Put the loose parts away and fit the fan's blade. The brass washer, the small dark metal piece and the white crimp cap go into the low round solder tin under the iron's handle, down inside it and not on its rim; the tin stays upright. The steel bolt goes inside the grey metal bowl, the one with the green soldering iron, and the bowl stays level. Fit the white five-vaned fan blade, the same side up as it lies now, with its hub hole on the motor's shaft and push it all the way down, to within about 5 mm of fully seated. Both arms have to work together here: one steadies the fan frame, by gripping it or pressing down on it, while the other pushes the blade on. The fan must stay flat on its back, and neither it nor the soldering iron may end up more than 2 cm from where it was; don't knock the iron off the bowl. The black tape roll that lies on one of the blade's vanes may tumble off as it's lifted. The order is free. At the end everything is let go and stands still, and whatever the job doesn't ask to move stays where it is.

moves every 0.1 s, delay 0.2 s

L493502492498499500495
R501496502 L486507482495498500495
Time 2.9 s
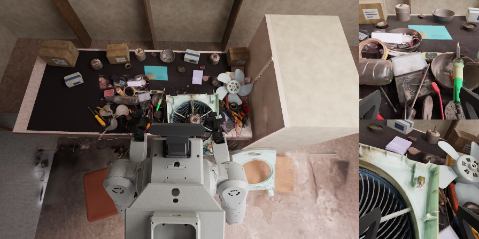C572 R564792365500535594596472510089e573781205 L442792368501534594600499499089e444782207

R501496502 L479510473493497500487
R501498501 L479513469492497499490
R501498501 L481511471492498499495e490487477
R501498501 L481511471492498499490e489487478
R501498501 L479510471493497500490
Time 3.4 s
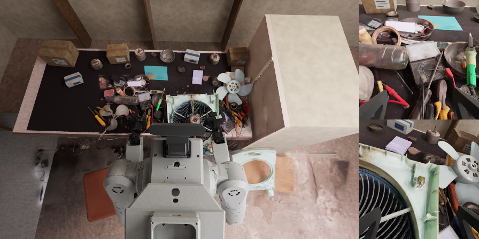C572 R564792365500535594596472510089e573781205 L433794359497541591600498504074e443779201

L476511470492497500494
L479512469492497500491
L479511469492497500490
L480511470492497499494
L479511470492497499490
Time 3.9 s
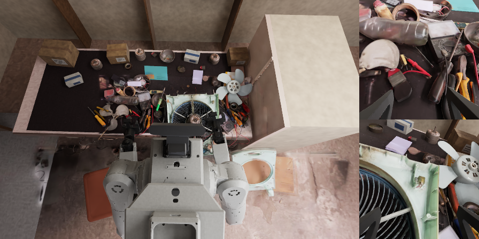C572 R564792365500535594596472510089e573781205 L421797346492551586600499509057e440773192

L479511470492497499490
L479511470492497499494
L481519477492497499491
L483524485493497499490
L486524491494498499494
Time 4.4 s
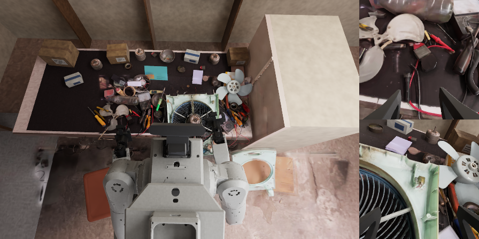C572 R564792365500535594596472510089e573781205 L409801333488561579599500516042e440768184

L489520494495499499500
L493516499496499499494
L497514503496499499494
L499512505497499499500
L499510505
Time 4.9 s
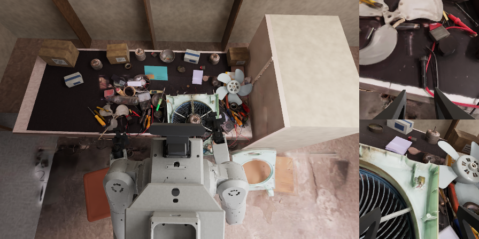C572 R564792365500535594596472510089e573781205 L403810329486567573598500519030e439768185

L500510503498499500500
L500510502
L500509503498500500500e494503504
L499509502e493502504
L499507501
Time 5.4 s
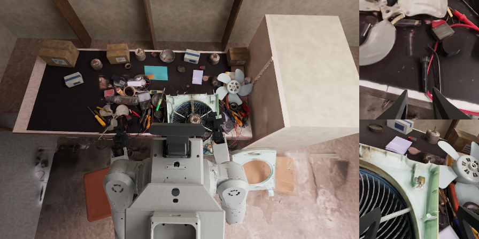C572 R564792365500535594596472510089e573781205 L402813331485569571598499521028e439771188

L500504500
L501503499
L501503499
L501502499
L501502499
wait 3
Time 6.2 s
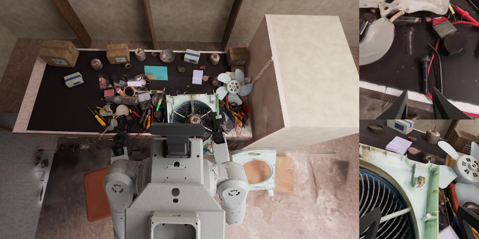C572 R564792365500535594596472510089e573781205 L402815332486569570598499521028e438771189

hold
L500505508499501500500
L501509514
L502509517500502500500
L501506515
L499506511
L498506508
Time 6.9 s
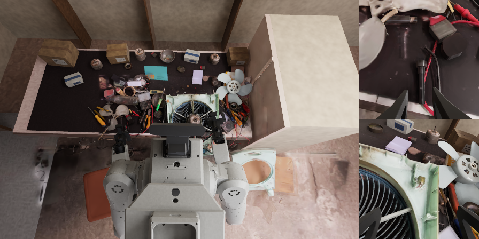C572 R564792365500535594596472510089e573781205 L403819336487570570598499519028e436774193

L499505507
L500504508
L500504507e491502505
L500504507e490502504
L499503506
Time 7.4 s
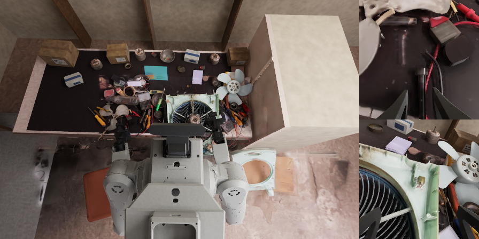C572 R564792365500535594596472510089e573781205 L403822340487571570598500519028e435776196

L499501504500500501472
L500499502501500500472
L501499501500500500485
L500500500500500500492
L500499500500500500492
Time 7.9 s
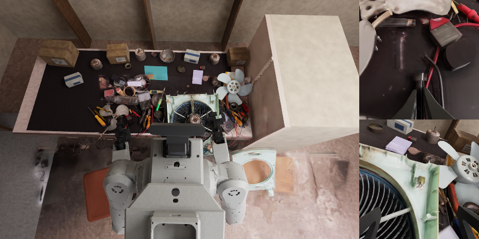C572 R564792365500535594596472510089e573781205 L402823341487570570598500519008e433776197

L500499500501500500492
hold
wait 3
L502491491
L504481481
L508470479500504500492
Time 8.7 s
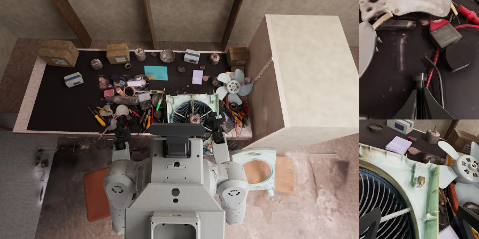C572 R564792365500535594596472510089e573781205 L403823341487570570598500519008e432776196

L511465483500507501492
L514466501501513503492
L514468515502517504492
L516474526503519505492
L518479529502519506492
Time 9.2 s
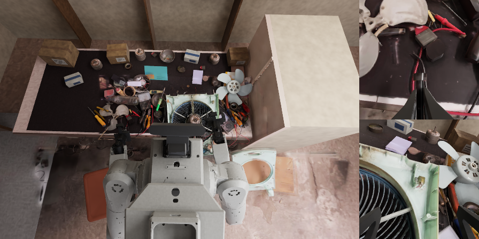C572 R564792365500535594596472510089e573781205 L408809336494569572600501507008e427769189

L513487520502512503492e461497517
L512490522502512503492e460497520
L515495526502515504492
L514497521501513503492
L510494525503512504492
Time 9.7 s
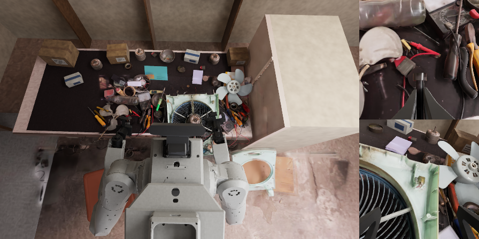C572 R564792365500535594596472510089e573781205 L418802347512568573597507478008e404768199

L514497527503514504492
L515500519501512502492
L509494524503512504492e466494532
L513495529503515505492e463493540
L515500521501513503492
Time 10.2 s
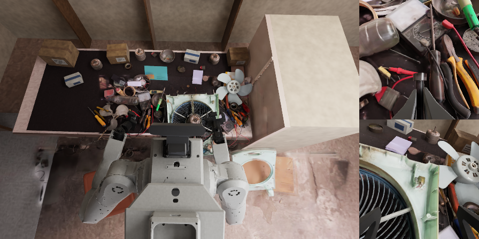C572 R564792365500535594596472510089e573781205 L424801356522566572591512460008e391767211

L508494527499509504492
L512495530496508505492
L519499525494509504492e480499549
L515493533494508505492e479497558
L514492537492507506492
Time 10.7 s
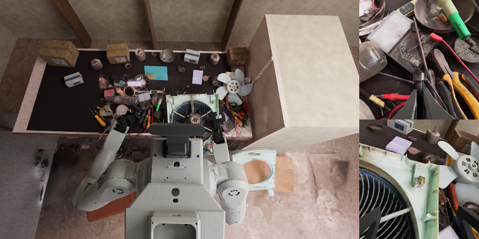C572 R564792365500535594596472510089e573781205 L434803366533571562580514442008e380766230

L516495535491507506492e487497565
L522497537489508506492e488495573
L524496541488509507492e468467595
L521494543488509507492e459449603
L522495549486511509492e454426623
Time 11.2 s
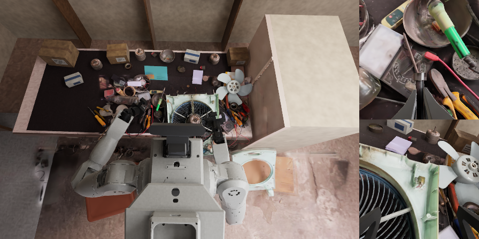C572 R564792365500535594596472510089e573781205 L440803375533578552574512434008e375765249

L522497555483512511492e457410641
L521498556482512512492e464403646
L519508558479513515492e474399653
L516516559476514517492e482396657
L511522560475514518492e489394658
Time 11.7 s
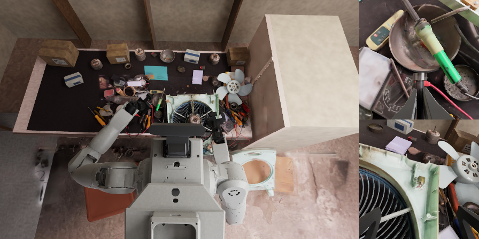C572 R564792365500535594596472510089e573781205 L451802382538582544568508427008e370760267

L504523558476513519492e492396650
L498526556478511519492e495399641
L491528554480509519492e497403632
L485529552481508519492e498406623
L480529550483506519492e499409613
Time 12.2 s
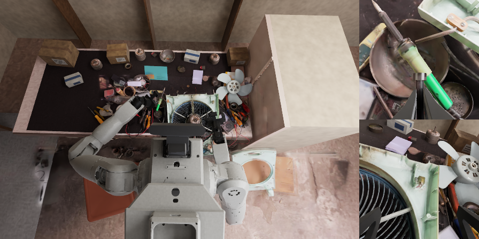C572 R564792365500535594596472510089e573781205 L460805385540585534561503421008e370754283

L475528548485505518492e500413604
L472526546487503517492e501417595
L469526544489502517492e501422587
L466527542491501516492e502427578
L464524539493500516492e502432569
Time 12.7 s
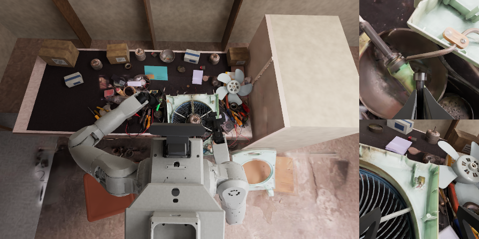C572 R564792365500535594596472510089e573781205 L467809389540589523555497417008e371747298

L461521537494499515514e502439559
L459521535497498515511e501447549
L500500500500500500509
L500500500
L501495503
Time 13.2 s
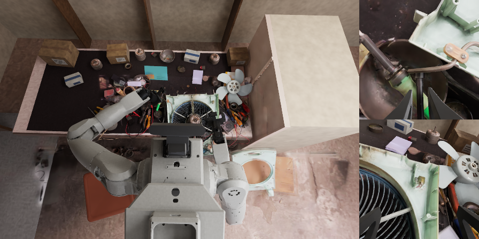C572 R564792365500535594596472510089e573781205 L469809390540590519553494415018e371741305

hold
hold
Le501504497
Le501504497
hold
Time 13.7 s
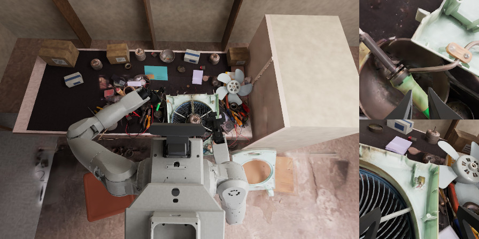C572 R564792365500535594596472510089e573781205 L468808391539590519554495416018e371740306

L501501498
hold
hold
hold
hold
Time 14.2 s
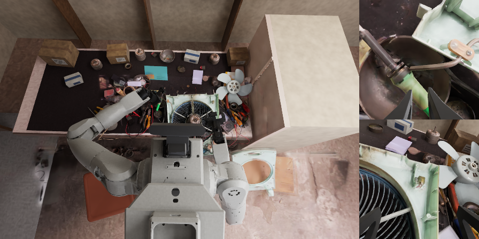C572 R564792365500535594596472510089e573781205 L468809391539590519554495416018e371741305

hold
hold
L500486500501500499500
L499472501
L508465509508503501500
L512466520515505504500e498482514
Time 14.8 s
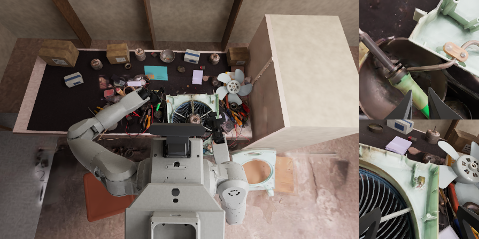C572 R564792365500535594596472510089e573781205 L470805389541589519553494415018e371740306

L522478524510506505506e510484529
L530485524502506504506
L534488531499506505505
L524490524500504503500
L522493522499504504500e521476537
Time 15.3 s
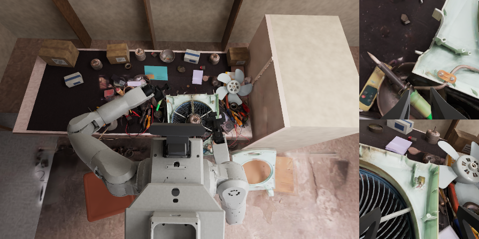C572 R564792365500535594596472510089e573781205 L479796399536590524545506411023e375734316

L524496525498504505500e526472541
L528496531498505506500e535470547
L527489528499504504500e531474538
L532486529500505504507e535477537
L531490528499505504507
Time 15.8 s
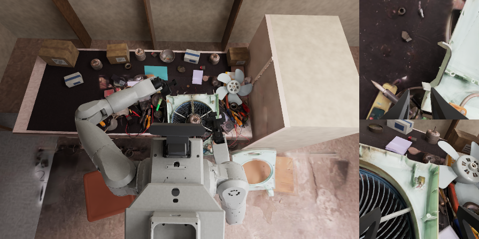C572 R564792365500535594596472510089e573781205 L487798405531594517540504408024e385726330

L530495530498505505500
L523497519499504504500
L524496520499504504500
L526497522498505504500
L526498531499504506500
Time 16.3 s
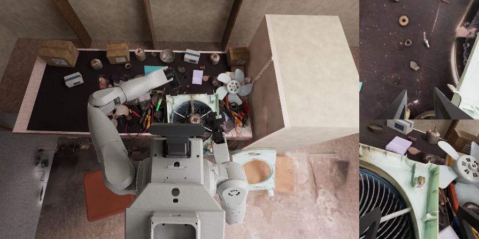C572 R564792365500535594596472510089e573781205 L501795415526596511532502405030e404718345

L526493521500504503500
L528496518499504503507
L526505520498505504507
L524510529499504506505e557507510
L523504518499504503500e542513504
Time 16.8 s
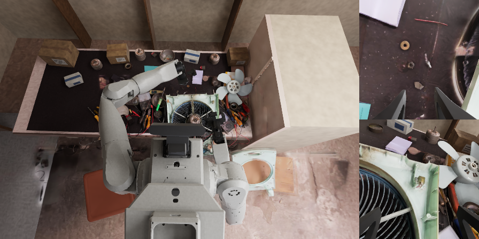C572 R564792365500535594596472510089e573781205 L512795424520598505525500403034e422714353

L521516508500503501500
L513530502
L502537507500500503500
L501530505e523526492
L503520504500501501500e518524492
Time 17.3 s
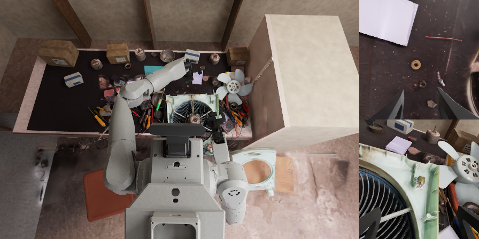C572 R564792365500535594596472510089e573781205 L521803431516599503520500402037e440719354

L507517499
L503518497
L500514501
L499510502
L499508502e508512495
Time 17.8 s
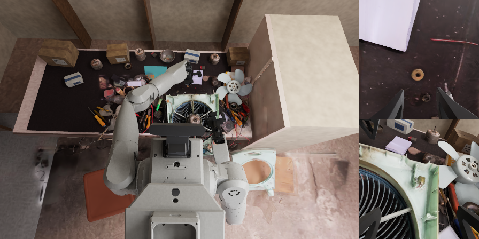C572 R564792365500535594596472510089e573781205 L522813431515599502519499402037e447727351

L500508502e508513494
L500512499
L499512497499501501500
L500506499
hold
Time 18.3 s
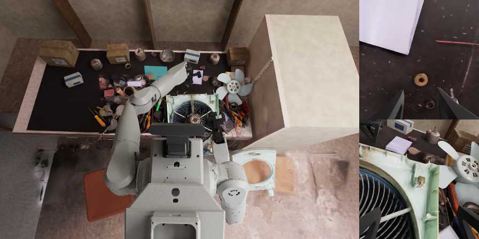C572 R564792365500535594596472510089e573781205 L522817432514599503519500402037e450731349

L500499502
L498499503
L498499503
L499499502
hold
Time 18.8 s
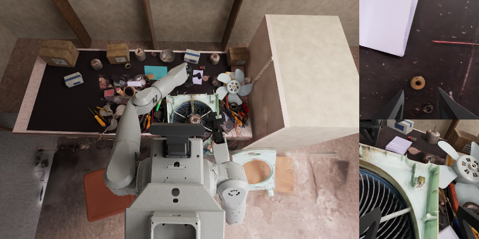C572 R564792365500535594596472510089e573781205 L522818432513599502519500402037e451732349

hold
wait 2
L499506500
L499511500
L499511500
L500512498
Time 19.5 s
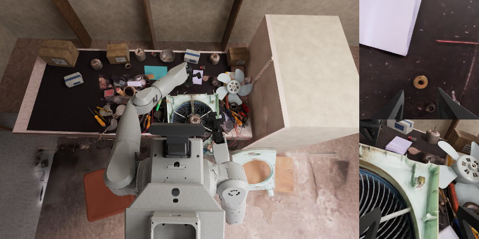C572 R564792365500535594596472510089e573781205 L522818433514599503519500402037e452732349

L501511498
L501510499
L501509499e508510494
L501510499e509510494
L501511496
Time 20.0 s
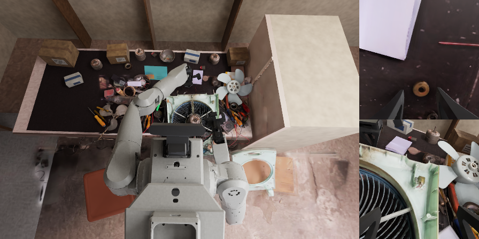C572 R564792365500535594596472510089e573781205 L522822433513599503519501402037e454734348

L501508496499499500462
L501503498499500500462
L500502499499500500476
L500501500500500500482
L500501500500500500482
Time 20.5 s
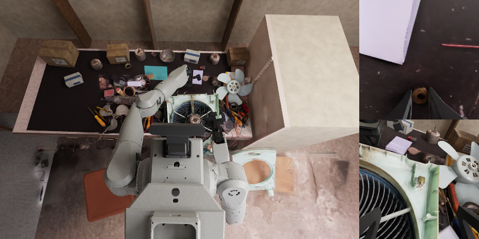C572 R564792365500535594596472510089e573781205 L522825432513599502519500402019e457736346

L499501499500500500482
hold
hold
hold
hold
hold
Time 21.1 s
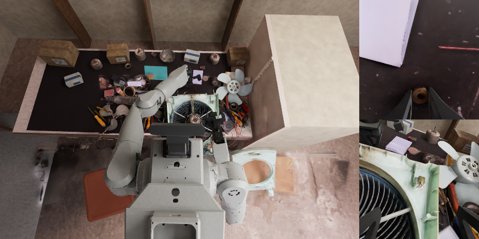C572 R564792365500535594596472510089e573781205 L523825432514599502518500402019e455735347

L498486500
L496471500
L492452500501501500490
L489440501502502501490
L481441491504504502490
L475448481505506502490
L471469472505506502490e438490495
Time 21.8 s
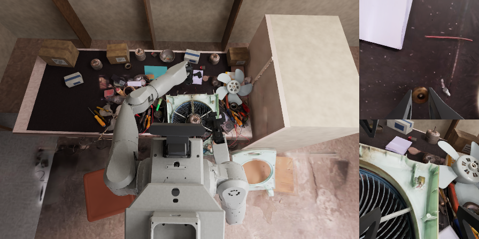C572 R564792365500535594596472510089e573781205 L521805430512599504515502401018e440729349

L466487469506505503490e442499489
L466496468505505503490
L478501478502503502490
L480501480503503501490
L480499477505504501490
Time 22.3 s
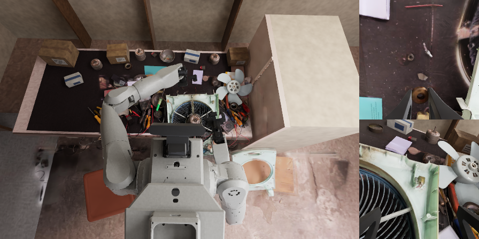C572 R564792365500535594596472510089e573781205 L509796417509599510507510401018e418724348

L477499467504505502490e462466497
L477498482503502503490e474471499
L479489490506503502490
L480487485507504501490e472481492
L477496471505505501490
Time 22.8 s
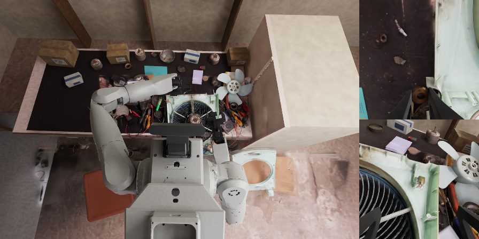C572 R564792365500535594596472510089e573781205 L499799406507599515500515401018e404716346

L480502477502503502490
L480498482504503502490
L480494481506504501490
L480492472505505501490
L481498482503502501490
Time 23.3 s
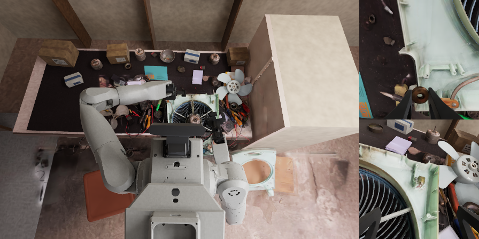C572 R564792365500535594596472510089e573781205 L490797394506597525492525404018e392709342

L479501482503502502490
L478499478505504502490
L477499469505505502490
L480501477503501502490
L480506477501501503490
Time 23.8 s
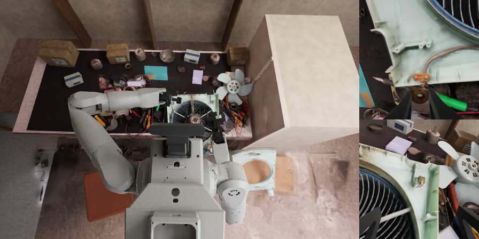C572 R564792365500535594596472510089e573781205 L482796385507595532484532407018e382707335

L480507475502502504490
L479507469502503504490
L484507478
L488519487494500504490
L494526492490501504490
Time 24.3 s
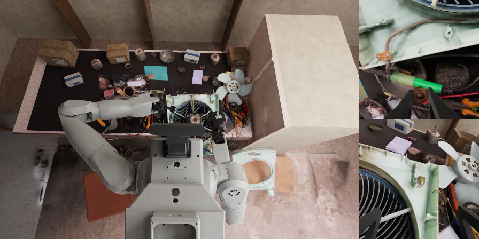C572 R564792365500535594596472510089e573781205 L471799374507594534478535409018e372710325

L499526494491502503490
L499520493493501502490e504519497
L499516497497501501490e502523492
L501517498
L498519494
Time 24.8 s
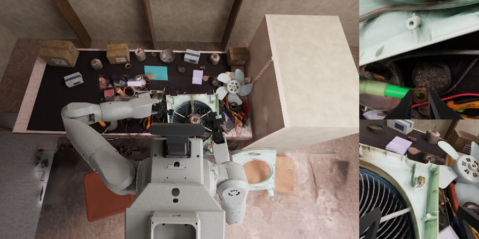C572 R564792365500535594596472510089e573781205 L469808372502597524474523406018e372716324

L498514496
L500509500e500521489
L501507501e500524486
L500511498e500525486
L497517490
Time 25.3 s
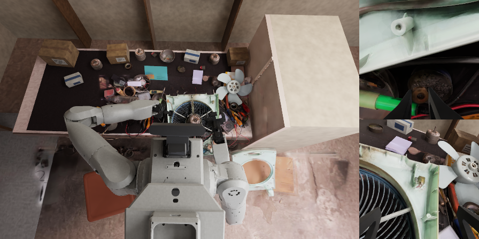C572 R564792365500535594596472510089e573781205 L469812373503597525474525407018e373723321

L497515492
L499505499500500500514
L501499503500500500510e500508495
L500498502500500500509e500507495
L500501498
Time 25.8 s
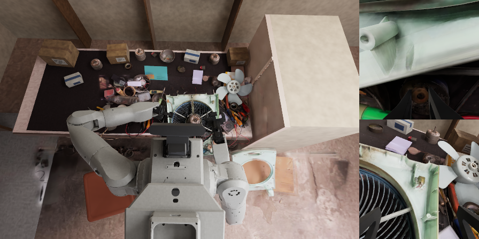C572 R564792365500535594596472510089e573781205 L468818370502598522474521406023e373729318

L499505494
L499502498
hold
hold
hold
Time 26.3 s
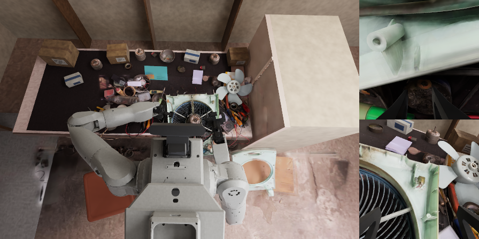C572 R564792365500535594596472510089e573781205 L468818370502598522474521406027e373730316

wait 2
L500485500
L500471500
L501458505507497498500e490497489
L503454511513494495500e489522470
L507464512513490494500
L511475507509488493500e524589442
L518478521506483491500e545602448
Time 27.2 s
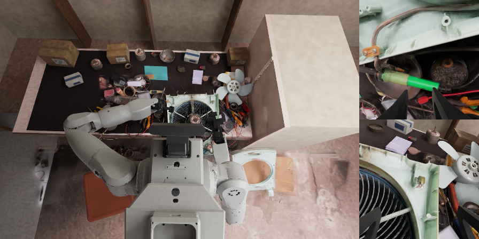C572 R564792365500535594596472510089e573781205 L469801375504595532478532408027e371731314

L524474537505478489500e566610455
L524476541502476489500e576608459
L525484546498472487505e591609464
L524493549494468486505e606607468
L522498547492468486500e609598472
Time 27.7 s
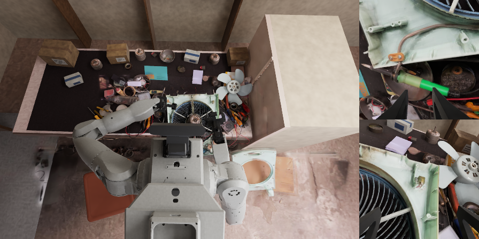C572 R564792365500535594596472510089e573781205 L475796379507593536485537408028e378747307

L524502549490467485500e618589478
L526507549488466484500e627579483
L525510546488468485500e624567486
L528511548487468484500e632557491
L532512550486467483500e641547496
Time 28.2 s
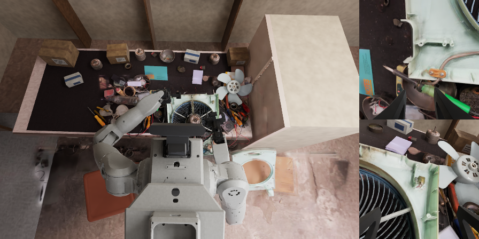C572 R564792365500535594596472510089e573781205 L482792393508593537507536407031e398766304

L533513547486469484500e637537499
L536519549484470484505e642527503
L540524550483470484505e646516508
L540527546483472485500e639507509
L539540539481475488500e628499512
